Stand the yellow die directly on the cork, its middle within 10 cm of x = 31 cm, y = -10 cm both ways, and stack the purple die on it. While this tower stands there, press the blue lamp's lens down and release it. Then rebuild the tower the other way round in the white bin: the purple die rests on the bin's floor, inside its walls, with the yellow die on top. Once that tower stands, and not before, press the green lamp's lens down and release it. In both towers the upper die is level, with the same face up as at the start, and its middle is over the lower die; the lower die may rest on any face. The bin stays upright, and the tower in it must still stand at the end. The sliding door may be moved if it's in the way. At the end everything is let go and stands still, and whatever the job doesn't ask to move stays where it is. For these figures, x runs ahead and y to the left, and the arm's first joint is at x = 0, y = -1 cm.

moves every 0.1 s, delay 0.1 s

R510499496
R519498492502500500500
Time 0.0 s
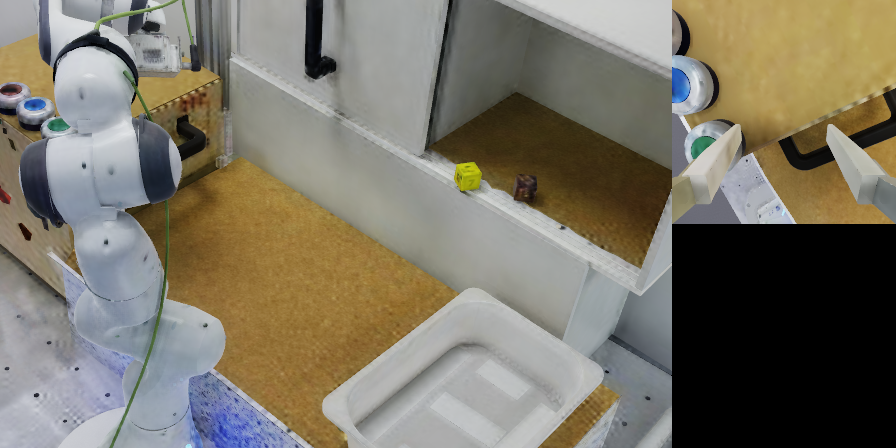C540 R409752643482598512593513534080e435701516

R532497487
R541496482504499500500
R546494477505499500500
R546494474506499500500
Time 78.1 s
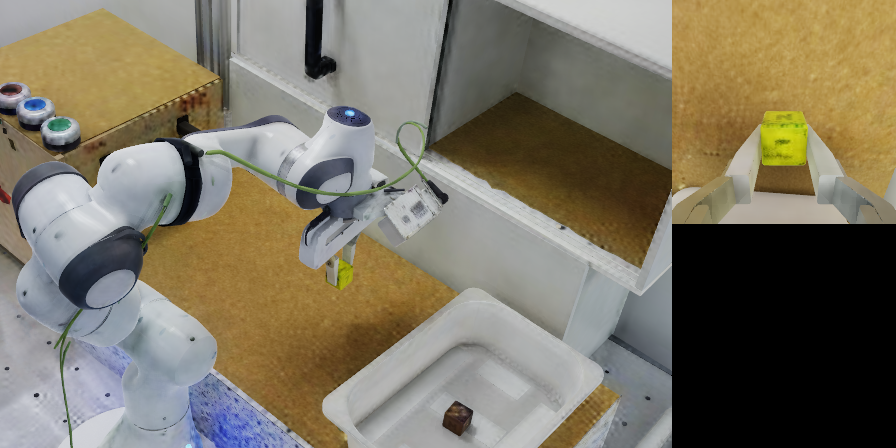C540 R525791564501600501561499579036e431707490

R533476465499499501490
R533478465
R534480464
R535483464
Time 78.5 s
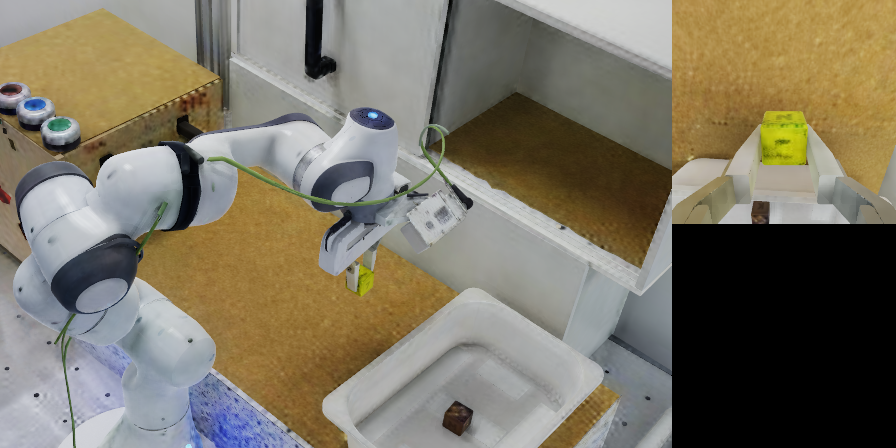C540 R533784553502600501562498578036e430707490

R537486464498498502490
R538488464498498502490
R539491464498499502490
R539493463498499502490
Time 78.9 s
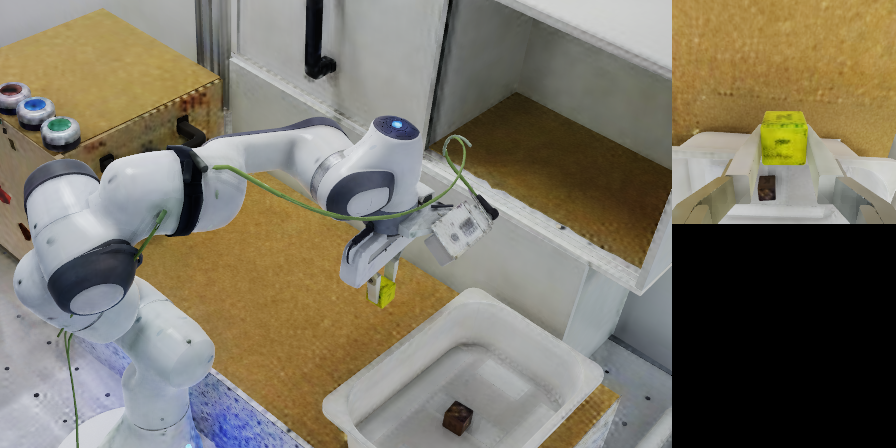C540 R542781542502600502563497577036e432707490

R539495463497498502490
R540496462497498502490
R540498463497498502490
R541499463497498502490
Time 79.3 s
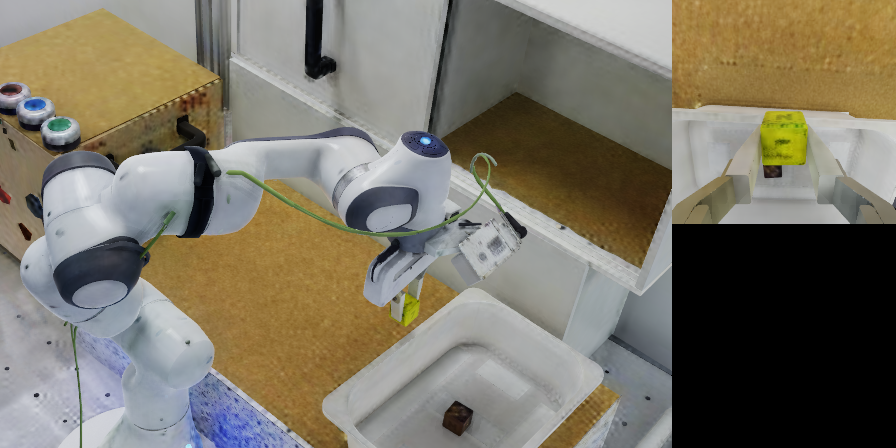C540 R550780533501600502564497577036e436705492

R541501463497498501490
R542502463498498501490
R543505464
R544508465499499500490
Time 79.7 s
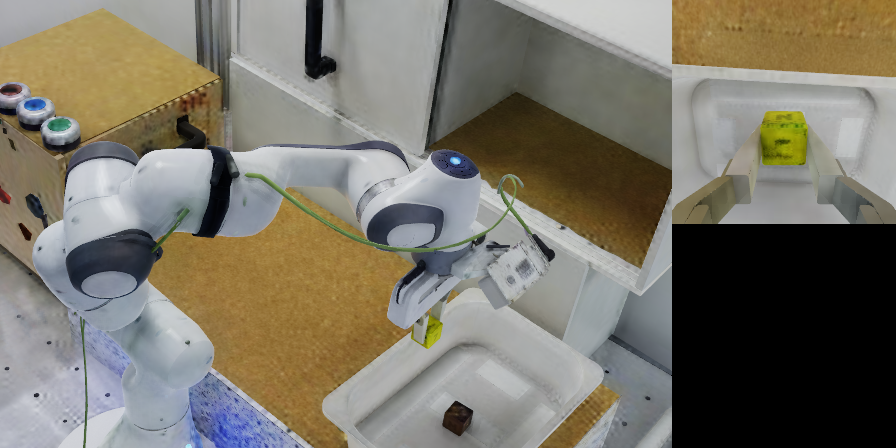C540 R559781519500600501565499576036e442704496

R542514469
R540519473
R535528481
R530535487
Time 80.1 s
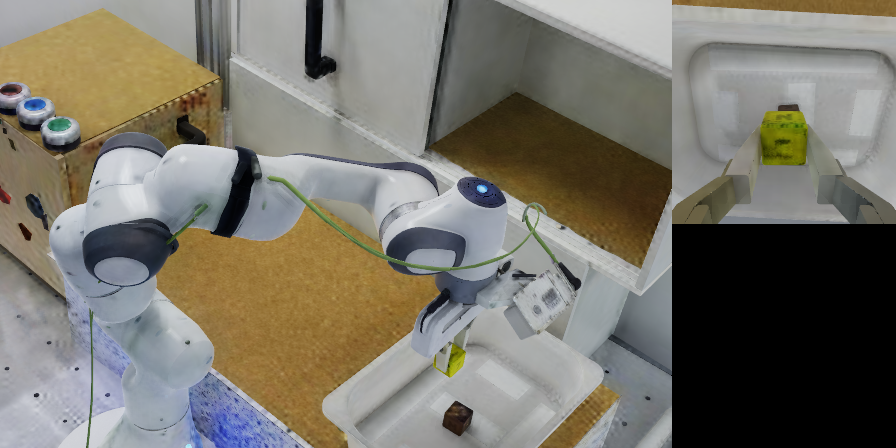C540 R567785510500600500566500575036e448702500

R523528494
R518529499
R514528502
R512528503
